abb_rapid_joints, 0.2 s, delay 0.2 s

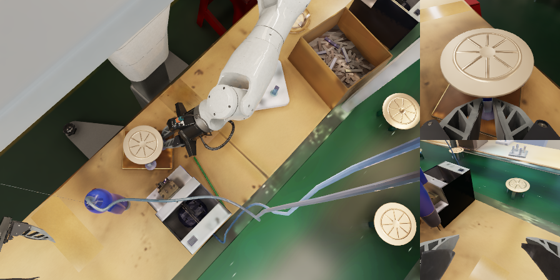R joints -148 -44 169 -101 34 27 79, 255 -498 217, 68 43 -60, 52 -85 -2, 79. L joints 37 -60 -8 -106 -22 26 -54, 210 -129 43, -38 -64 -67, -86 51 0, 10. Camera 457 -199 968, -17 17 -97, 72 70 0
T_ROB_R: MoveAbsJ [-147.6,-44.2,169.5,-101.3,33.8,27.5,79.4], vmax, fine, tool0;
T_ROB_R: g_MoveTo 78.8;
T_ROB_L: MoveAbsJ [37.1,-59.6,-8.0,-106.1,-21.9,25.7,-54.1], vmax, fine, tool0;
T_ROB_L: g_MoveTo 9.7;

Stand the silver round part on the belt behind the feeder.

T_ROB_L: MoveAbsJ [37.1,-59.6,-8.0,-106.1,-22.0,25.7,-54.1], vmax, fine, tool0;
T_ROB_L: g_MoveTo 24.7;
